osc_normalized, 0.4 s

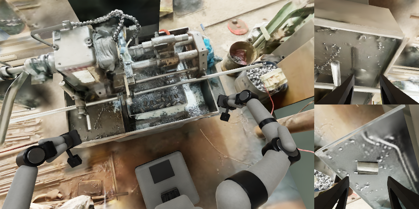R 377 -492 26, 11 -8 -99, 58 81 0, 51. L 451 314 213, 28 2 -96, -5 100 0, 34. Camera 256 -22 986, 26 -10 -96, -35 -94 0

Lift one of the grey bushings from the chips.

[0.001, 0.003, 0.012, 0.000, 0.000, 0.000, -0.16, 0.000, 0.000, 0.000, 0.000, 0.000, 0.000, 0.24]
